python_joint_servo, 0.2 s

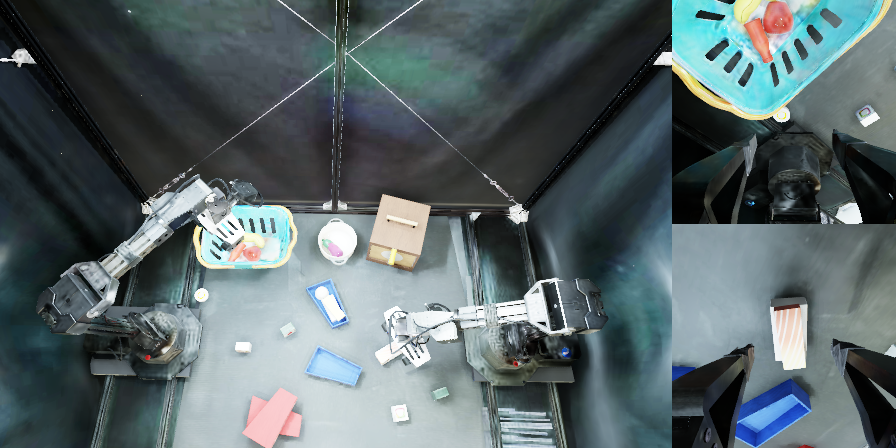R joints 0 -4 38 1 56 152, -10 -174 74, -1 0 -100, -87 -49 0, 61. L joints 48 -11 9 0 94 -2, 207 284 254, -3 2 -100, -66 -75 1, 62. Camera -222 7 1252, 43 -1 -90, 1 -100 2
right.servo_j([0.003, -0.078, 0.655, 0.013, 0.977, 2.645])
right.gripper.move(0.061)
left.servo_j([0.829, -0.199, 0.154, -0.003, 1.646, -0.038])
left.gripper.move(0.062)

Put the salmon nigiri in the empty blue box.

right.servo_j([0.006, -0.043, 0.689, 0.010, 0.909, 2.629])
right.gripper.move(0.062)
